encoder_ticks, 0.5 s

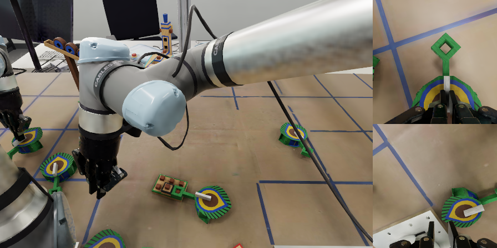R joints 139 -79 108 -120 -71 79, 182 175 162, -25 23 -94, -49 -87 -8, 21. L joints -58 -102 -116 -61 102 230, 427 547 83, -24 8 -97, 32 95 -1, 7. Camera -67 -31 587, 74 2 -67, 2 -100 -1
3635,1150,3274,685,1239,2942,21,1385,893,733,1349,3207,4662,7

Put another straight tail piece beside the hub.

3642,1146,3499,292,1260,3327,21,1385,893,733,1349,3207,4662,0
